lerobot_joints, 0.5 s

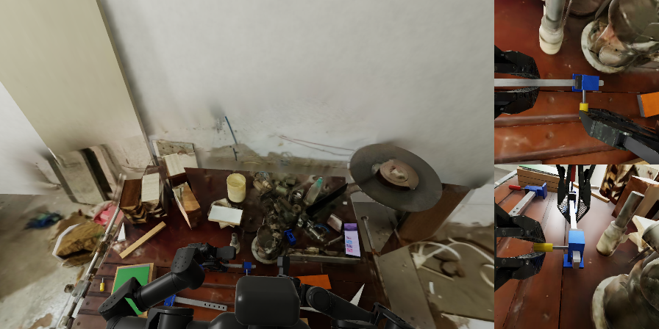R joints -19 -50 58 -133 -108 15 -39, 287 50 49, 31 70 -64, 14 -70 -70, 14. L joints -18 55 -36 -143 -20 63 -73, 345 149 60, 15 -37 -92, -99 -3 -15, 12. Camera -92 34 1226, 68 4 -74, 7 -100 1
{"right_j1.pos": -18.7, "right_j2.pos": -50.2, "right_j3.pos": 57.9, "right_j4.pos": -132.7, "right_j5.pos": -108.0, "right_j6.pos": 14.9, "right_j7.pos": -39.3, "right_grip.pos": 15, "left_j1.pos": -17.9, "left_j2.pos": 55.3, "left_j3.pos": -36.4, "left_j4.pos": -142.8, "left_j5.pos": -19.8, "left_j6.pos": 62.6, "left_j7.pos": -73.4, "left_grip.pos": 13}

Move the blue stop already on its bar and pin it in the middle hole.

{"right_j1.pos": -19.2, "right_j2.pos": -48.1, "right_j3.pos": 58.5, "right_j4.pos": -132.0, "right_j5.pos": -107.5, "right_j6.pos": 14.8, "right_j7.pos": -40.7, "right_grip.pos": 0, "left_j1.pos": -17.9, "left_j2.pos": 55.3, "left_j3.pos": -36.4, "left_j4.pos": -142.8, "left_j5.pos": -19.9, "left_j6.pos": 62.6, "left_j7.pos": -73.4, "left_grip.pos": 0}
